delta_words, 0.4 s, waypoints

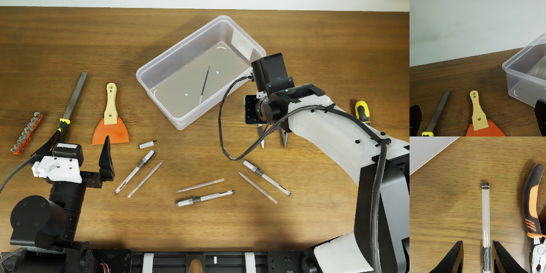R 150 670 327, 0 91 41, 100 -1 3, 25. L -237 555 203, 6 9 99, 99 11 -7, 93. Camera 747, 1 93 36, 100 -1 0

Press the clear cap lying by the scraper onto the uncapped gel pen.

R right 5 down 33 near 12 tipnear 2 ccw 1 open 1 L right 0
